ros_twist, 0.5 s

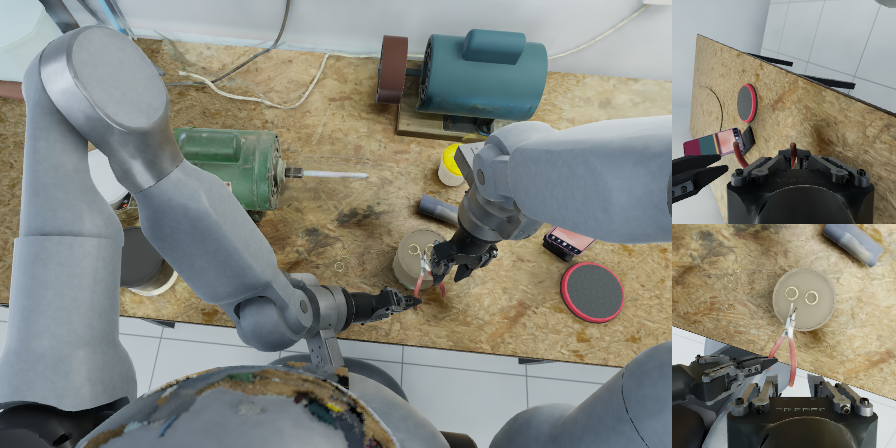R 263 -187 213, -22 5 -97, 29 -95 -11, 35. L 235 -152 133, 23 -76 -61, -23 56 -79, 9. Camera 78 -23 941, 34 3 -94, 10 -99 0

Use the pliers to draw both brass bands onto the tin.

right_twist: {linear: {x: -0.002, y: 0.000, z: -0.003}, angular: {x: 0.00, y: 0.00, z: 0.00}}
right_gripper: {position: 0.036}
left_twist: {linear: {x: 0.043, y: 0.114, z: -0.019}, angular: {x: 0.44, y: -0.04, z: -0.11}}
left_gripper: {position: 0.000}
